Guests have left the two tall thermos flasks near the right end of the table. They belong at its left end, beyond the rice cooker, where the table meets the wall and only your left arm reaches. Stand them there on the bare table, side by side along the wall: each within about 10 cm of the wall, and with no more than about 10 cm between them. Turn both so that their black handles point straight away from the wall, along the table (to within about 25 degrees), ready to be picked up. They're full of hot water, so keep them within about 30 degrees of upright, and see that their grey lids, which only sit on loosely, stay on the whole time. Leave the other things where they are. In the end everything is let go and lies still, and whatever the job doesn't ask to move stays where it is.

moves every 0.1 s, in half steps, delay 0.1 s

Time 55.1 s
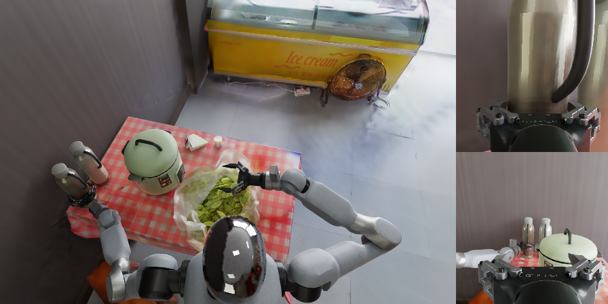C556 R489742378403518518519501598101e635742315 L296822406422508562562501579101e400792280

L544496466
L553488460
L555486462
L554472464
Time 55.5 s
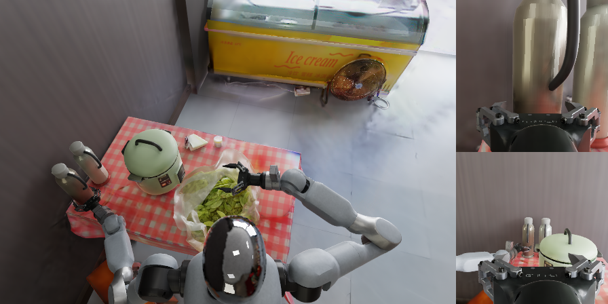C556 R489742378403518518519501598101e635742315 L305823399422509561562502579101e403793271

L552460464
L550456467
L545434471
L545414469
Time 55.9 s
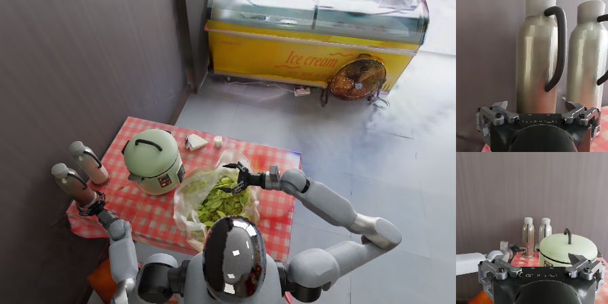C556 R489742378403518518519501598101e635742315 L315817391422509561562502579101e407793260

L534420479
L524446490e513500482
L511476496e511504494
L504488499
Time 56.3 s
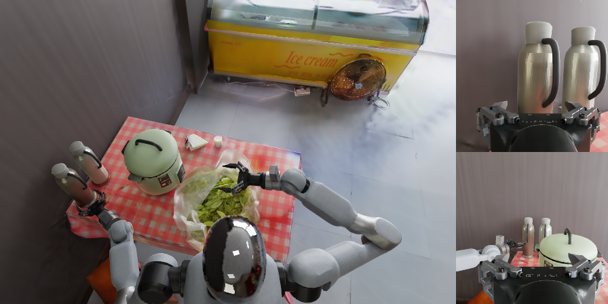C556 R489742378403518518519501598101e635742315 L320805387422509562562501578101e409792253

L500496500
hold
hold
hold
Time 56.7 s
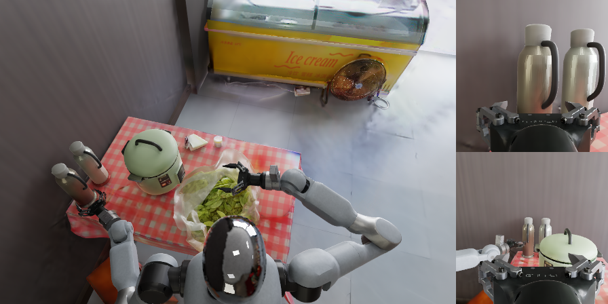C556 R489742378403518518519501598101e635742315 L321805387422508562562501578101e410792253

hold
hold
hold
hold
